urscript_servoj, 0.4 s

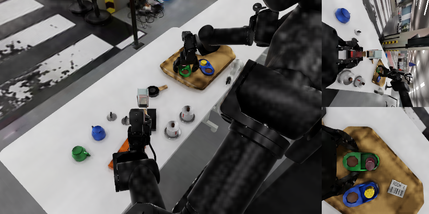R joints -38 -26 39 -52 -104 23 -60, 507 -319 6, 17 -18 -97, -74 -68 0, 83. L joints -8 59 -47 -99 38 -6 -14, 408 153 140, 55 -71 -44, -79 -62 1, 24. Camera 5 535 918, 38 -48 -79, -78 -62 0
servoj([-0.6572, -0.4451, 0.6800, -0.9018, -1.8167, 0.3950, -1.0471]) # right
rq_move(37) # right
servoj([-0.1319, 1.0355, -0.8209, -1.7215, 0.6626, -0.1126, -0.2374]) # left
rq_move(192) # left

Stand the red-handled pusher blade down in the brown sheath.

rq_move(35) # right
servoj([-0.0582, 1.1126, -0.8088, -1.7197, 0.6838, -0.2111, -0.2428]) # left
rq_move(196) # left
